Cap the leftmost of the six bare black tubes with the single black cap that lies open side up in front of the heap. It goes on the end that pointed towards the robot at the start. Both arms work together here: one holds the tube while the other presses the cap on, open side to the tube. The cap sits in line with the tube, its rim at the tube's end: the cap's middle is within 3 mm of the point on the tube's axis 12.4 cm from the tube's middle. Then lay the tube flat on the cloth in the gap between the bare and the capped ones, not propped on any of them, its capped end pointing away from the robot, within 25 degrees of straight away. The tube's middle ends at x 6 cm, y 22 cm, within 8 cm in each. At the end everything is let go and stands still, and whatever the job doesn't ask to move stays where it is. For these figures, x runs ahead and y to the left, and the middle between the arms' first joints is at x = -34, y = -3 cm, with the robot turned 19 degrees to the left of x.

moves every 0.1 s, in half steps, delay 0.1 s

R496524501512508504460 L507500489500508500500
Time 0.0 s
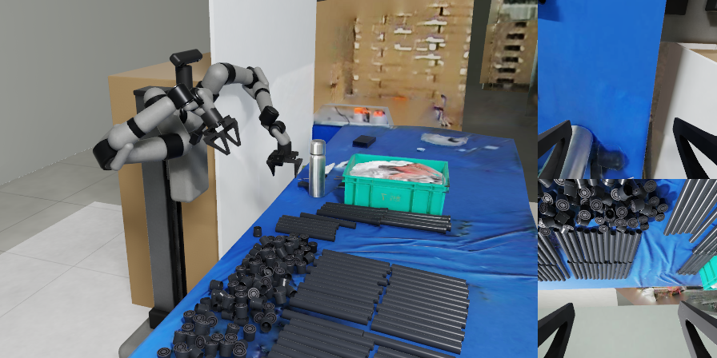C520 R473618634556581484531497595089e379618621 L516677735502600503405501530089e482588801

R492548501525518510460 L518496480499516498500
R489564504532520512470 L519498476500520500500
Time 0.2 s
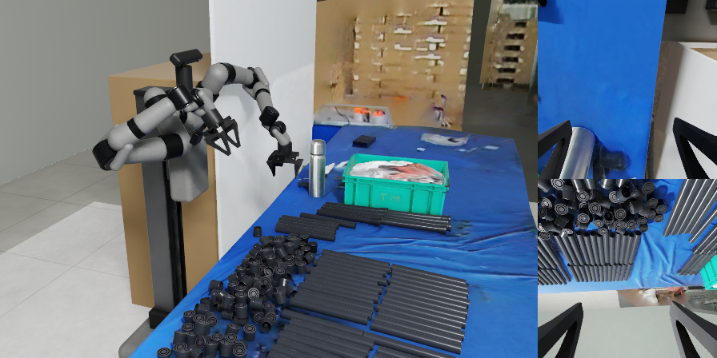C520 R472621634554583486535493594064e378618622 L516677734502600503406501534089e482589800

R489564504532520512491 L521494477500520500500
R488562502531520510500 L523494477499518498500e512486481
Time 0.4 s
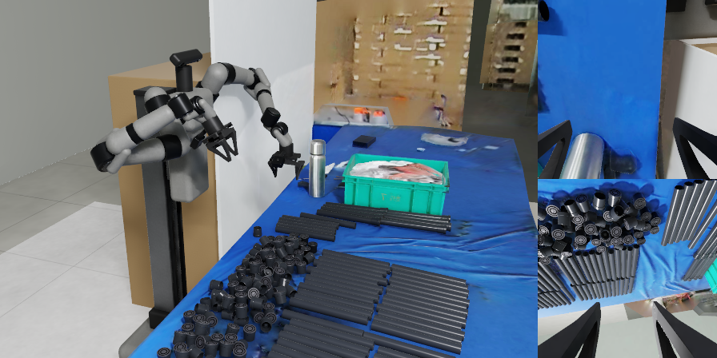C520 R471627635550586493541483589044e375621624 L518678731501600503409500541089e483589799

R487562500529522511500e480536522 L521494475499518498500e512486481
R488562502530522512500e483538523 L526490471499520496500
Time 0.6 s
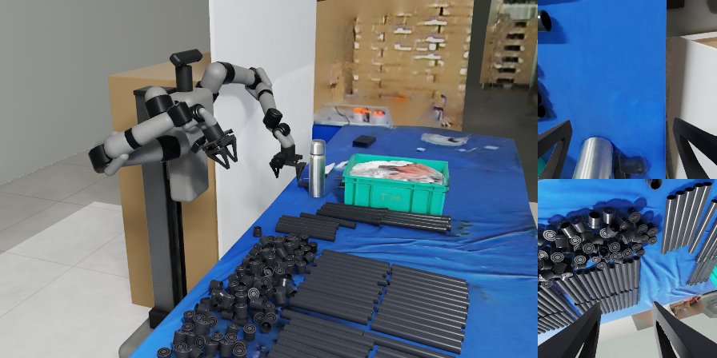C520 R470634636546589500549475584044e373623626 L519678729501600503412499547089e485588797

R489554500527520509500 L524490472499520498500
R490550497526520507500 L523492477499518498500
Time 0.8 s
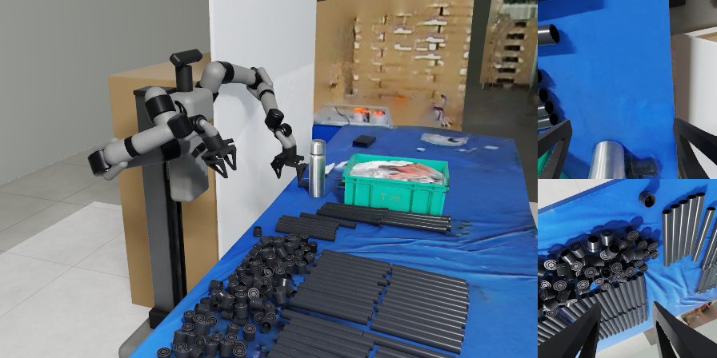C520 R469640636542591507556468577044e371627628 L520678726501600503415499553089e486588796

R490560502531522510500 L525492474499520498500
R491560505532522512500 L528490473499520498500
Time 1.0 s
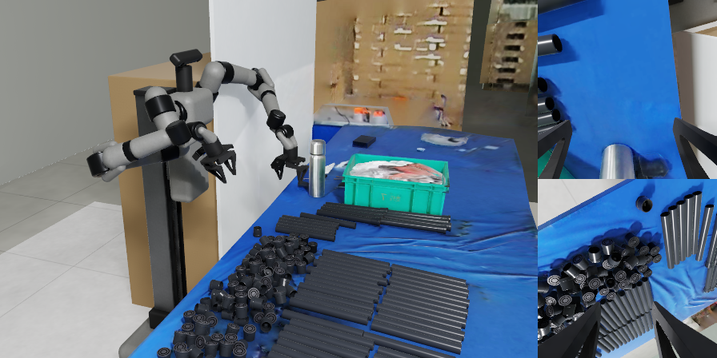C520 R468645636540591513562462569044e369629630 L521679724500600503419498559089e487589794

R493558505530520512500e490530521 L528490473499518496500
R496552506529520511500e494530519 L526490473499518496500
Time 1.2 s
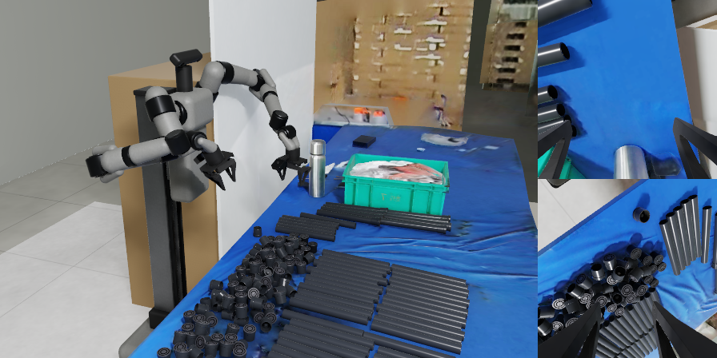C520 R467652637537590522569458559044e368631632 L523679722500600503424498565089e489590793

R499544503527522509500 L525490474499520498500
R502542506527520509500 L527490475499520498500
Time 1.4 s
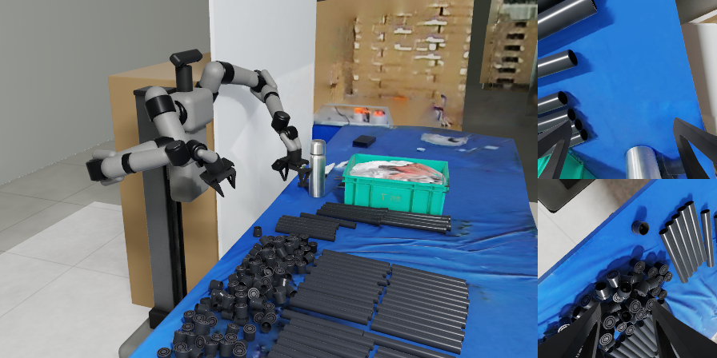C520 R467657638535589529575455549044e367633634 L525679719500600502429498570089e490590791

R501548508529520511500 L526490473497518499500
R503546509529520511500e499526515 L525490474497518499500
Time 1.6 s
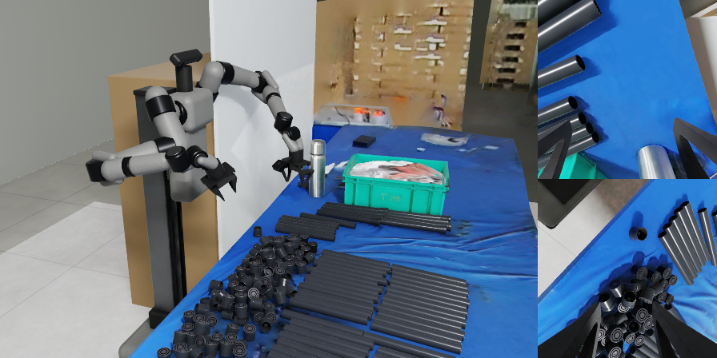C520 R467661640534587536579453539044e366635635 L526679716500600502434498575089e491591790

R505542507529522511500e502528516 L525492474499518498500
R510534505527522509500 L523494475499518498500
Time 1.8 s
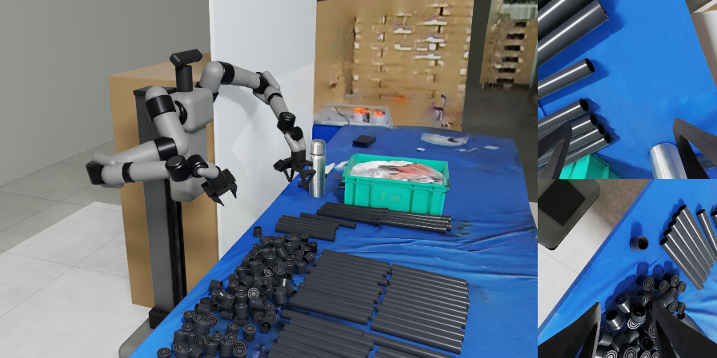C520 R467666642533583544584453527044e366637636 L528679714500600502440499580089e492592788

R513534506525520510500 L524492472499520498500
R515536512527520509500 L523492475499520498500
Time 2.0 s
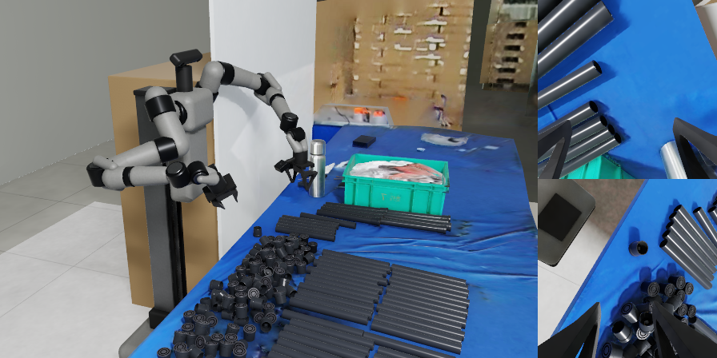C520 R468669643534580550587454515044e366638637 L530679711500600502446499584089e494593787

R515534512529520511500e507526512 L523492475497518499500
R516532513529520511500e509530514 L523492475497518499500
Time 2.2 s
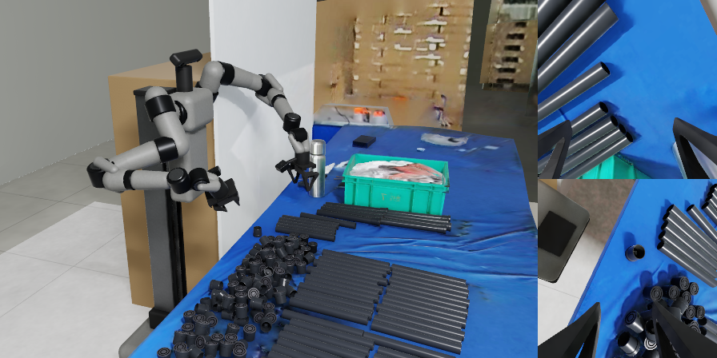C520 R470673645534575556590456504044e366639637 L532678709501600501452499588089e495594785

R520524508527522509500 L523494475500518500500
R525522510527520509500 L520498473500518500500
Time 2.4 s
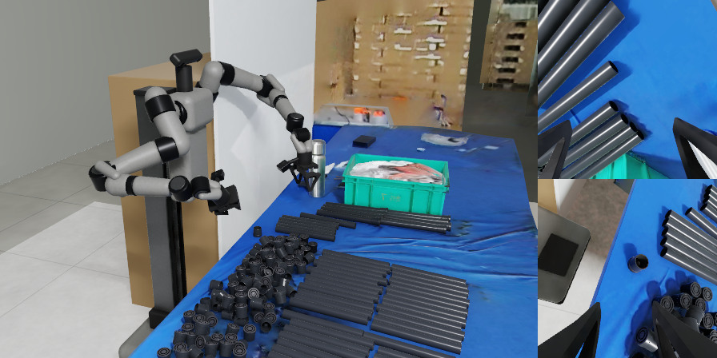C520 R471676647535570562592461493044e367642639 L534678706501600501458499591089e496595783

R525526516529520511500 L522496473498518501500
R527520516529520509500e513526512 L520496473498520501500
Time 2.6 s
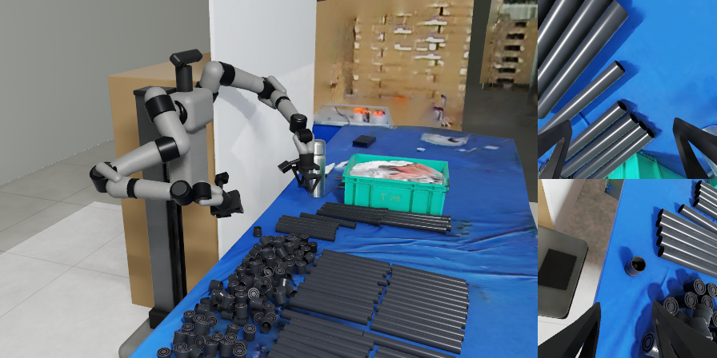C520 R473679648538565566592466481044e368643639 L535678703500600501465499594089e498596780

R527520516529520509500e514530516 L521496475499518498500
R526518514529520509500 L518496474500518500500
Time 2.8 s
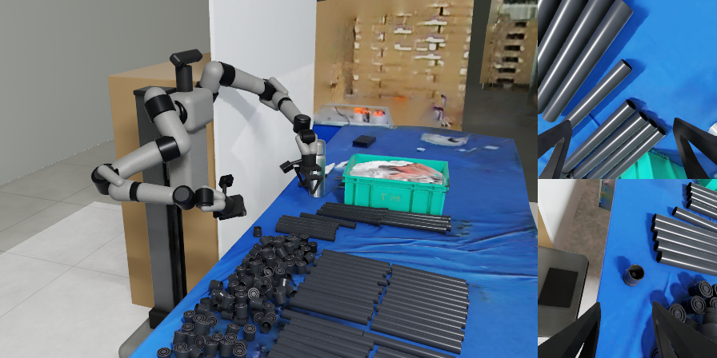C520 R476681651540558571592472472044e369645639 L537678701500600501472499596089e499597778

R528520513527522509500 L520494473498518501500
R526518514526520507500 L521494475497518499500
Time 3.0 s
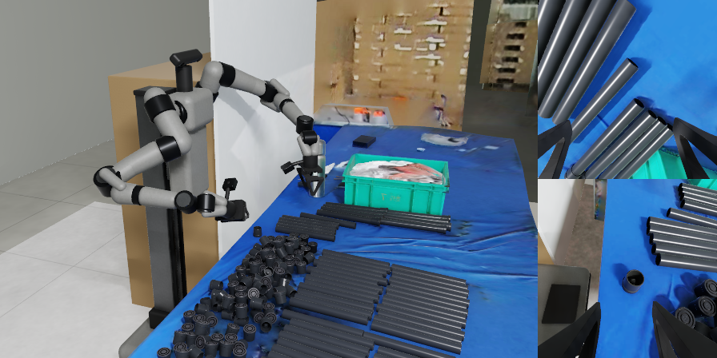C520 R478684653543553573590479463044e370647640 L538678698500600501478499598089e500598775

R521514511522516507500 L516496479500514500500
R519512506517514506500 L513496483500510500500
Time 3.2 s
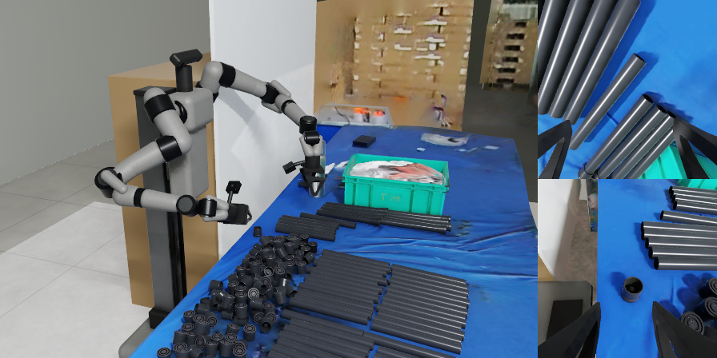C520 R480686655546547575588486455044e371648641 L540678696500600501485499599089e501599773

R513504502510508503500e509518514 L511494490497506499500
R511504500509506501500e507516514 L511494494497506499500
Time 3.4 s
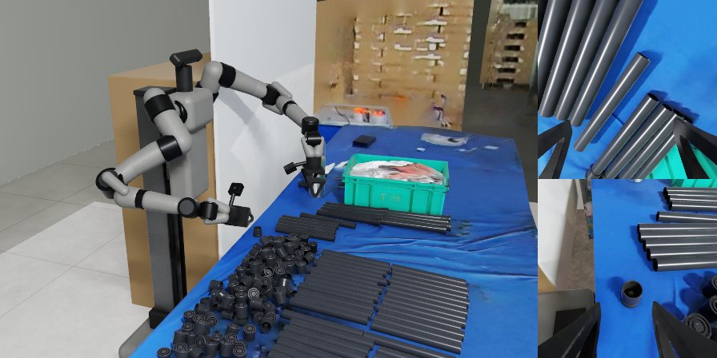C520 R482687656548544576587490451044e371649641 L541678694500600501488499599089e502600771

R510506503509506501500 L512496493
R510510503508506504500 L512494491498504501500
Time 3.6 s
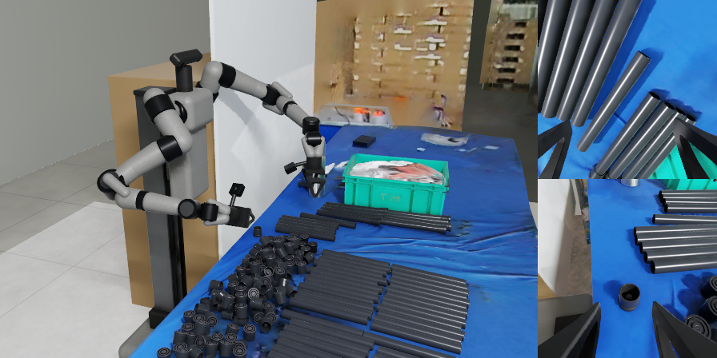C520 R482687656549542576586493449044e372651643 L541679694500600501490499600089e502600770

R511508502508506504500 L509494490498506501500
R511506502510506503500 L511494494499504498500
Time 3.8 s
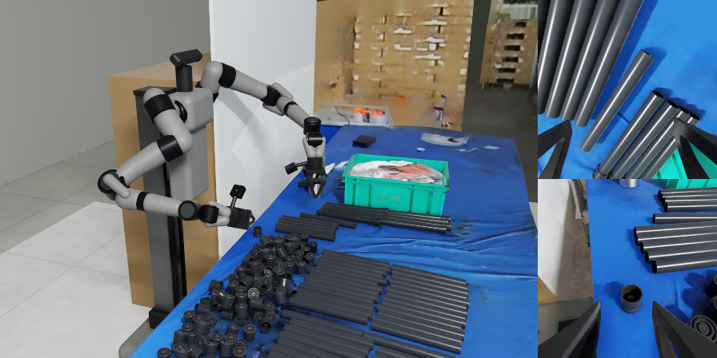C520 R483688657550541577585496447044e372651643 L542678693499600501492499600089e502601769

R511504502509508501500 L511496494499504498500
R511504500507506502500 L509496495
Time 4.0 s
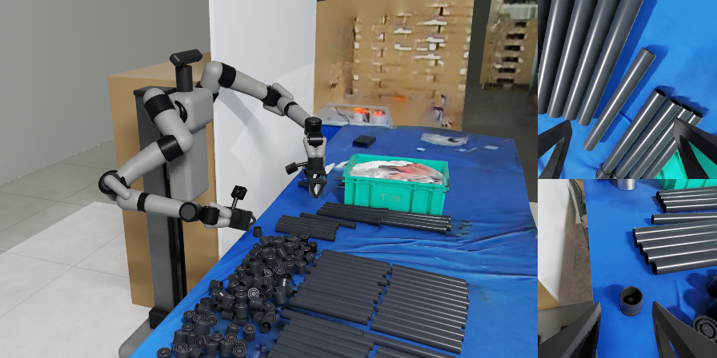C520 R484689657551539577584498446044e372652643 L542678692500600501494499600089e502601768

R506502498 L508494499
R505500496 L506494500
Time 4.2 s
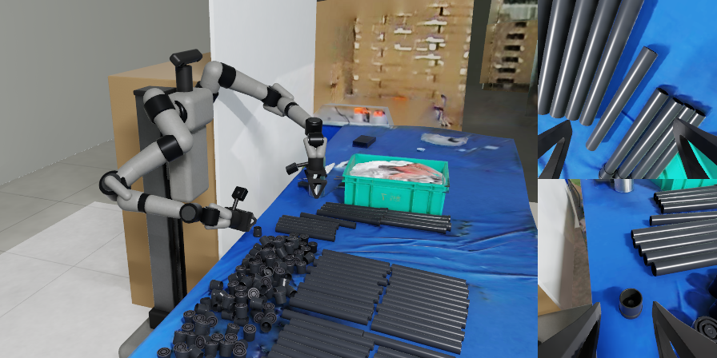C520 R484689658552537577583500444044e373652644 L542679692500600501495499600089e503601768

R505500496 L507494502
R503498497 L507494502
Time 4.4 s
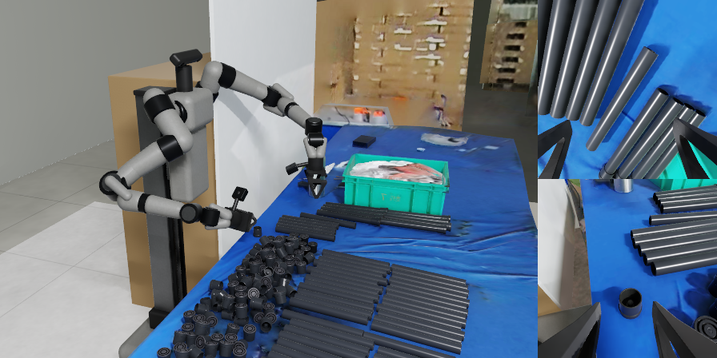C520 R484689658552537577583500444044e373652644 L542679692500600501495499600089e503602767

L507494502
L505496502
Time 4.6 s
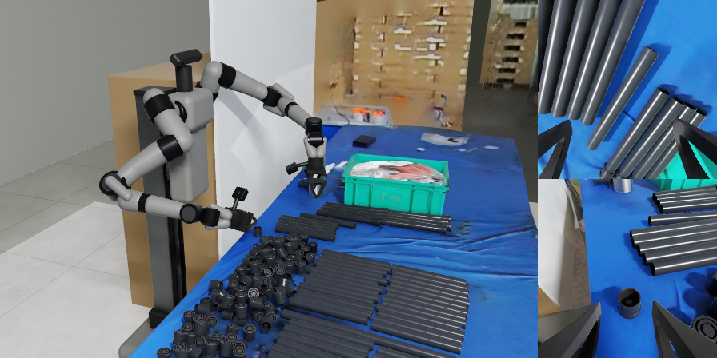C520 R485689657552537577583500444044e373652643 L543678691500600500495500600089e503602767

L503498501
hold
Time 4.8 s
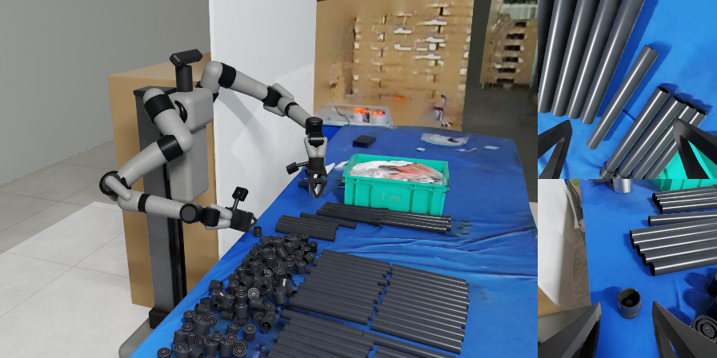C520 R485689657552537577583500444044e373652644 L543678691500600500495500600089e503601767

hold
R506508504499498498496 L503520503500516500460
R510518509499496498500 L505542507500532500460
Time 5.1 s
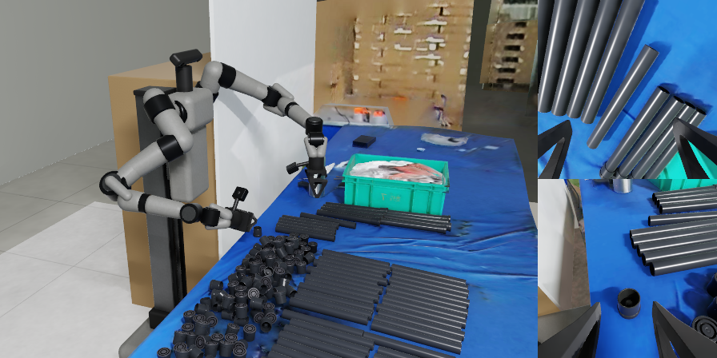C520 R485689658552537577583500444043e373652643 L543678692500600501498499600082e503602767

R510522511497494499500 L499558504499536503466
R512520509496494499500 L493558498497536503486
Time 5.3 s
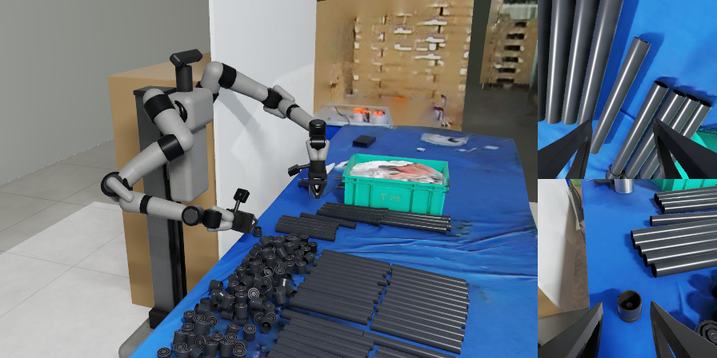C520 R486691659551536578584501445041e375653643 L545683694501600502510498600047e503604765

R508510504 L495530493496520501500
R508510504 L496526495498518501500
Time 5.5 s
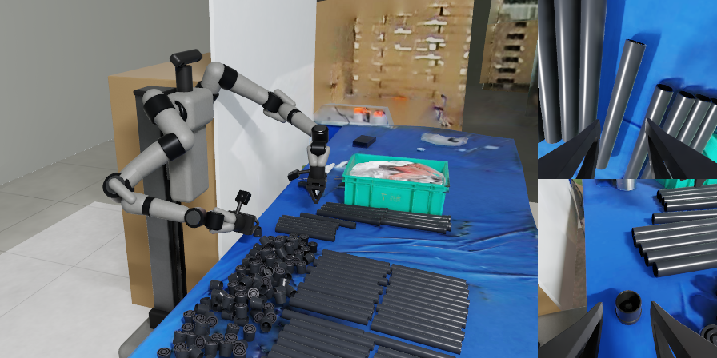C520 R487693660549536579585500447041e376653642 L544688695500600502521498598039e503607763

R507514506498496501500 L501530496498522501500
R505514507 L499534496499522503500
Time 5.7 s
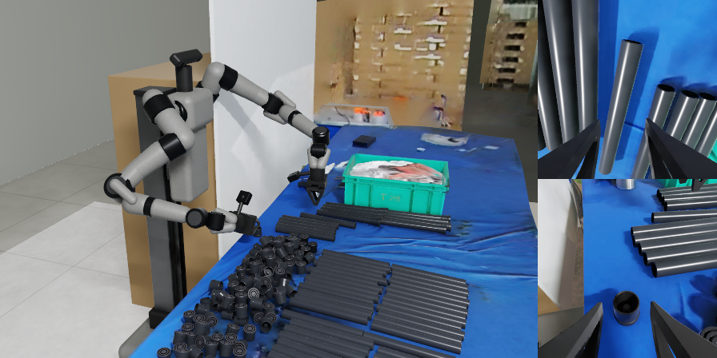C520 R488694660549537579585500447041e377654641 L545690695501600502528498596039e504608762

R503508503 L492522495497512503500
R501506504499496498500e508494486 L493514492496510501500
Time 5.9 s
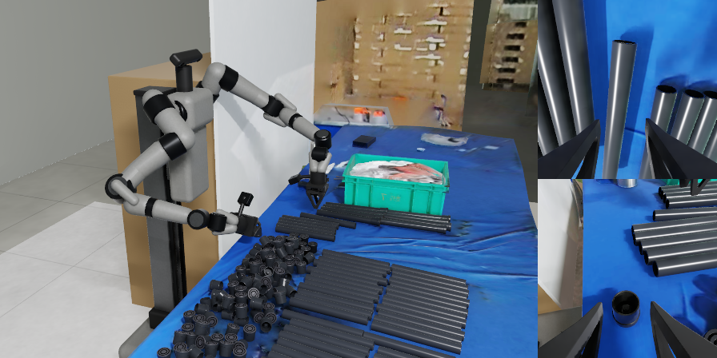C520 R488695661548537579585501448041e378654641 L545694696500600502534498594039e504610759

R501508504e508494486 L498514494498512501500
R503508501 L495518493498512501500
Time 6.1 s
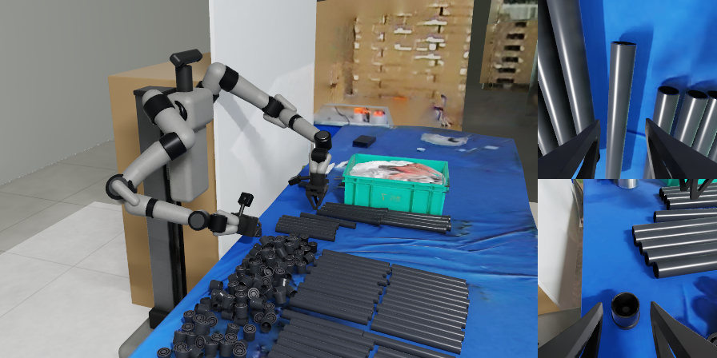C520 R489696661548536580586500448041e379654640 L545695695500600502537498593039e504611759

R503506503497496499500 L495516493496510501500
R501506504 L496514495497508503500
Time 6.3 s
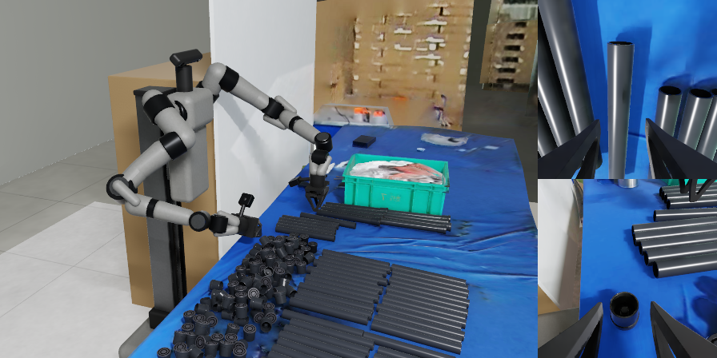C520 R489696661548536580586500449041e379653640 L545696695501600502541498591039e504612758

R501506502 L497512497499506503500
R499506504 L496512495498508501500
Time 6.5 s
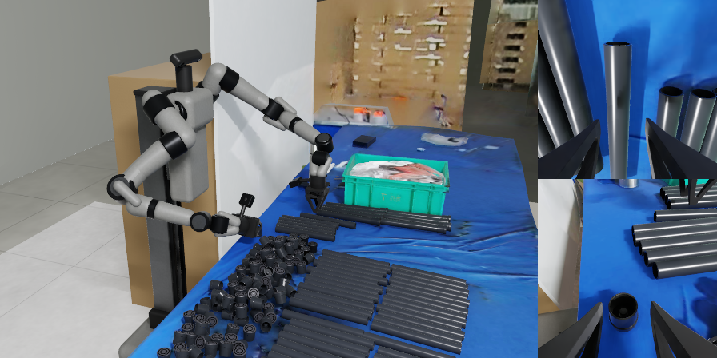C520 R489696661547536580586500449041e380654639 L545697696500600502543498590039e504613757

R499508504 L495512493496508501500
R499506503 L496508495
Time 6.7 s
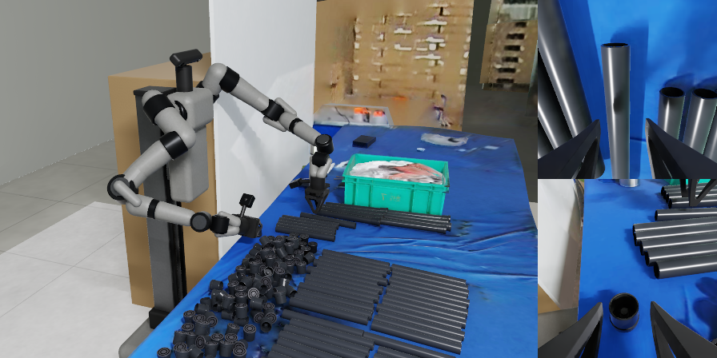C520 R489697662547536580586500450041e380654639 L545699696501600502546498589039e504614756

L494504496
L495500493
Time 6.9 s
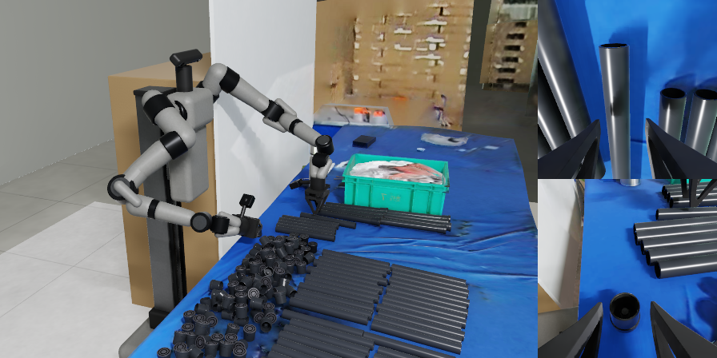C520 R489697662547536581586500450041e380654639 L545699696500600501547499589039e504614756

L495500493
L495500493
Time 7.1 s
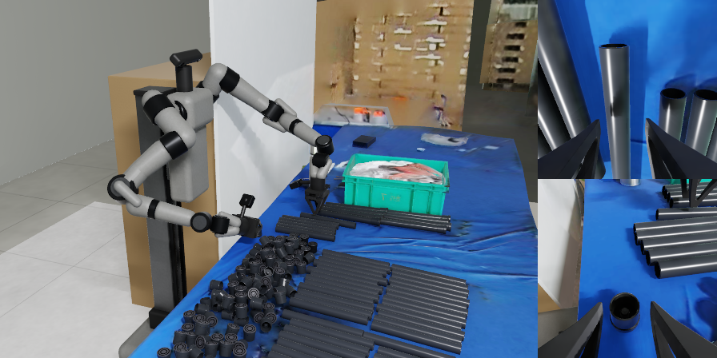C520 R489697662547537580587500450041e380654639 L545699696500600501547499588039e504614756

L496500495
L496500495
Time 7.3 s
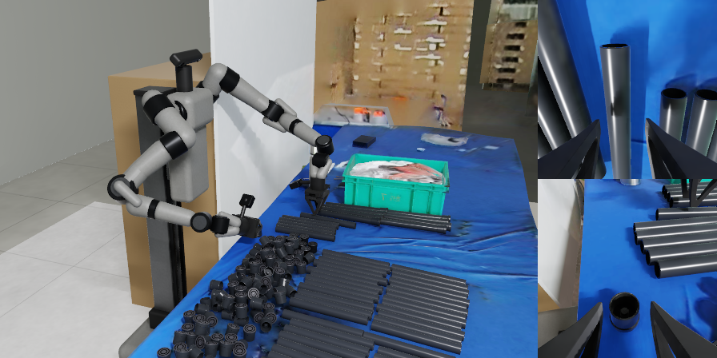C520 R489697662547537580587499450041e380654639 L545699696500600501547499588039e504614756

L497500497
hold
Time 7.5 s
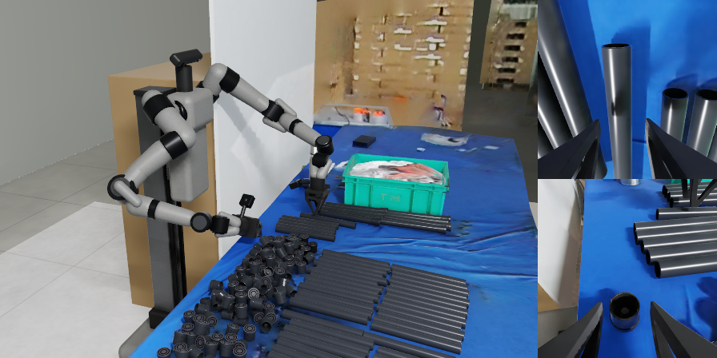C520 R489697662547537580587499450041e380654639 L545699695500600501547499588039e504614756

hold
R502510506 L499512496
R503518509501498502500 L498522494500498500500
R505518509 L496526495
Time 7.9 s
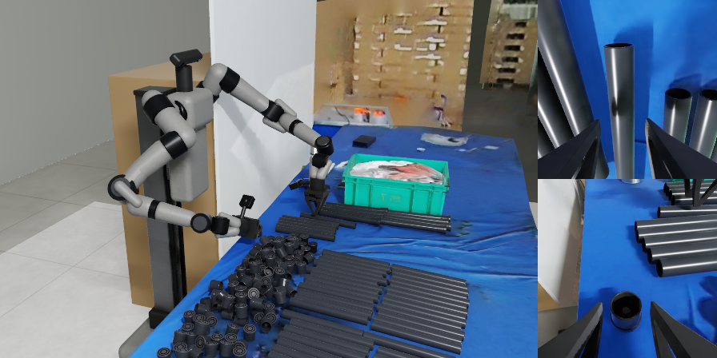C520 R489699663546537581587500450041e381654639 L544700695500600501547500588039e503615755

R508506504 L501516497
R506502504 L506510500
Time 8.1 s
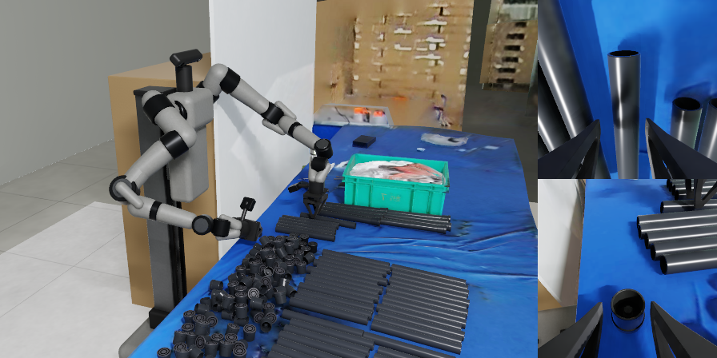C520 R489701664545537581587501451041e382654639 L543703694499600501547500588039e503616754

R506504504 L506510498
R506506504 L503512501
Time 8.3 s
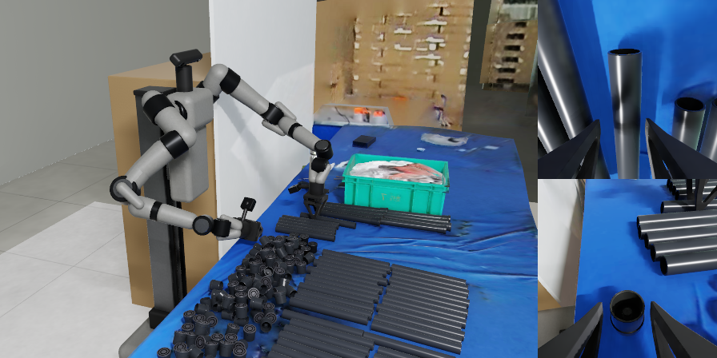C520 R490702664545537581587500451041e382655639 L544704694499600501547500588039e503617754

R506504504 L503512501
R506504504 L504512501
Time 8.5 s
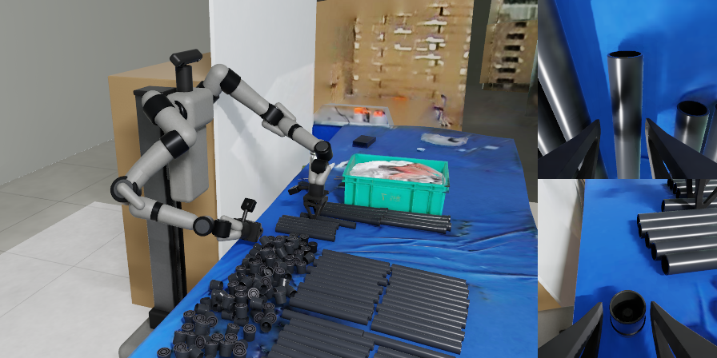C520 R490702665545537581587501451041e383655640 L544705694499600501547500588039e503618753

R506504504 L503512501
R505502502 L501508502
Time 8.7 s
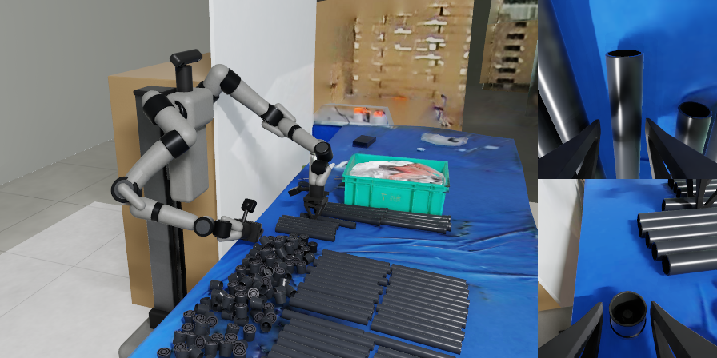C520 R490703665545537581587501451041e383655640 L544706694499600501547500588039e503618753

R504498501 L503504501
L504500501
